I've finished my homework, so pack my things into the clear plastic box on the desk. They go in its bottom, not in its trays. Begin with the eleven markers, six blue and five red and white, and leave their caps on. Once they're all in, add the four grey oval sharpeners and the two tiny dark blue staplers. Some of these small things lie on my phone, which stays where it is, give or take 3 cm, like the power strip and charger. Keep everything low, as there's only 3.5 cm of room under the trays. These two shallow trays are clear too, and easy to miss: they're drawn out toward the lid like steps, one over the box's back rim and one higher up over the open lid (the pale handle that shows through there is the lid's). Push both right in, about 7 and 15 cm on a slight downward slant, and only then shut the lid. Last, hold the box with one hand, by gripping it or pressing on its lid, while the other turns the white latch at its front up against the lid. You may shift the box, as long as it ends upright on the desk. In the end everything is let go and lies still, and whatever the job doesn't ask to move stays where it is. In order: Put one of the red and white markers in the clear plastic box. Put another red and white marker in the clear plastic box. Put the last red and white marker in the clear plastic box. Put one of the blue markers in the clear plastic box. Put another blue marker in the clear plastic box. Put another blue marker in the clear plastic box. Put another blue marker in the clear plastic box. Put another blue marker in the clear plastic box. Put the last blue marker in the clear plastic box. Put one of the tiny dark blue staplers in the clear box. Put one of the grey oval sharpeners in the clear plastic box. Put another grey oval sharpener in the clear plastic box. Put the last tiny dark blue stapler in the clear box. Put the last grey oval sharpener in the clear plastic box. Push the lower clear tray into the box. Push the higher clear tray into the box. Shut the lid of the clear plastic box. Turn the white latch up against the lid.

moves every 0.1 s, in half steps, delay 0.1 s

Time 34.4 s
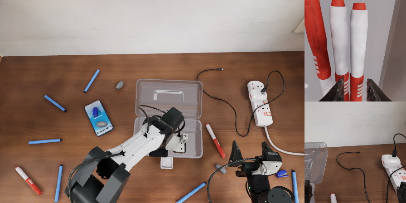C563 R573675298500508600600504500091 L502714305497600509495509400023

R481508519439488487491 L508446496494500498489
R475494525429484484491 L510440495488500495489
R468500536423478482487 L508452494482498493483
R462508544423474482491 L510464491478498491488
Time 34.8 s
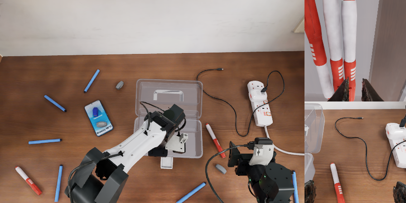C563 R571681300497549587600499504081 L501708302493600502495502400007

R461522550423470482485 L508482496484498491500
R459530554421468484489 L508498500488500493500
R459542554425468486482 L508504500492500494500
R457546554429468490487 L508504502494500494500
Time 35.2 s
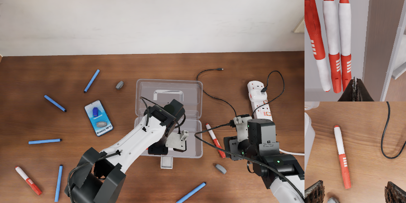C563 R566689305495589546598496520061 L501705301495600496495496400000

R460546546446472493488 L506502502494500494500
R464544540460476496493 L506502502494500494500
R475520525480484501500 L504502502
R483500519494490502500
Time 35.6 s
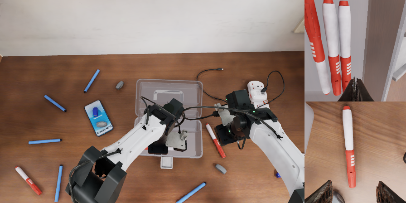C563 R562699311496599511595500533045 L502705302496600494495494400000

R487488513502494504500
R489488511502496504500
R488490509
R488492509
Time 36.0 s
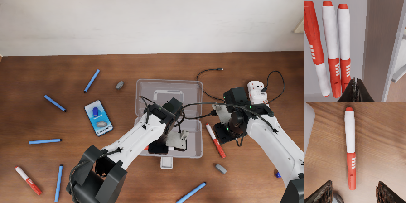C563 R561699312496599509594500535045 L502705302498600493495493400000

R490494507
R494498502
hold
hold
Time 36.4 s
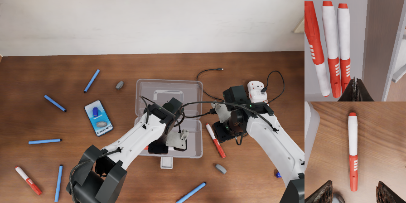C563 R560698313495599510593502536045 L502705302498600493495493400000

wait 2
R502530494 L500518498
R501562486 L502536496498498502500
R503590474498498500500 L500548492
R506604458490496499500 L497556488
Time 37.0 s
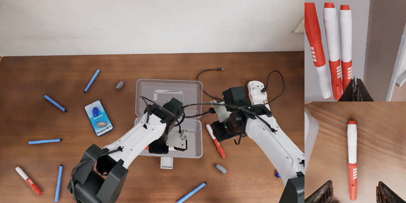C563 R559702315494599514593501536045 L502707302498600493495493400000

R506586466490498499500 L495552484
R505568474492498498500 L495546486
R503556480 L495534490504498502500
R503554482 L494524494510498501500
